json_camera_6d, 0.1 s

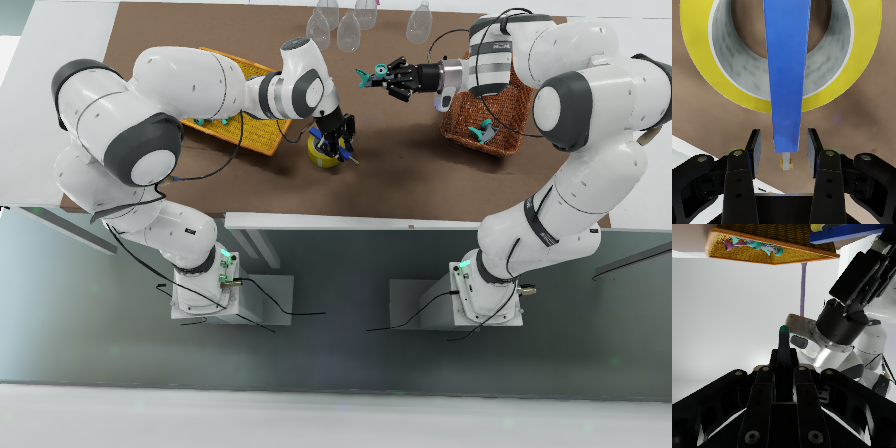R 108 -385 1040, -100 6 -3, 6 94 -33, 14. L 26 -203 1114, 34 57 75, 65 -72 25, 41. Camera 1054, 0 -33 -94
{"right": {"position": [0.108, -0.385, 1.040], "rotation": [-0.009, 0.328, 0.945, 0.064, 0.943, -0.327], "gripper": 0.014}, "left": {"position": [0.026, -0.203, 1.114], "rotation": [-0.682, -0.398, 0.614, 0.648, -0.718, 0.254], "gripper": 0.041}}

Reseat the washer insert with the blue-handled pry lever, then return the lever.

{"right": {"position": [0.108, -0.385, 1.040], "rotation": [-0.007, 0.326, 0.945, 0.066, 0.943, -0.325], "gripper": 0.000}, "left": {"position": [0.025, -0.206, 1.114], "rotation": [-0.685, -0.390, 0.615, 0.643, -0.721, 0.259], "gripper": 0.041}}
